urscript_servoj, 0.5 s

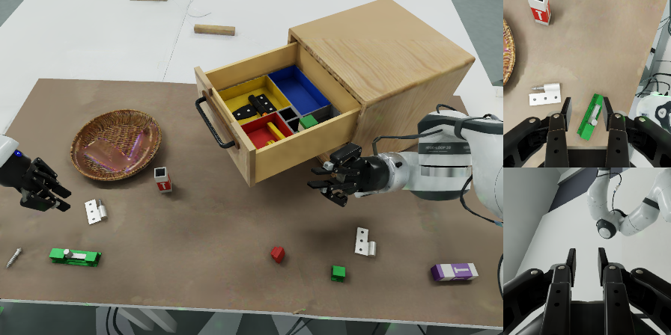R joints 25 5 -28 -138 88 56 -20, 355 -110 324, -36 85 38, -56 13 -82, 25. L joints -13 -28 33 -139 -10 103 85, 359 446 186, -4 -43 -90, -90 -37 22, 41. Camera -2 -3 862, 57 3 -82, 5 -100 0
servoj([0.4408, 0.0949, -0.4971, -2.4033, 1.5331, 0.9705, -0.3564]) # right
rq_move(182) # right
servoj([-0.2234, -0.4859, 0.5677, -2.4313, -0.1819, 1.7991, 1.4904]) # left
rq_move(136) # left

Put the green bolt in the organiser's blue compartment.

rq_move(183) # right
servoj([-0.2200, -0.4891, 0.7418, -2.5299, -0.1229, 1.8807, 1.8779]) # left
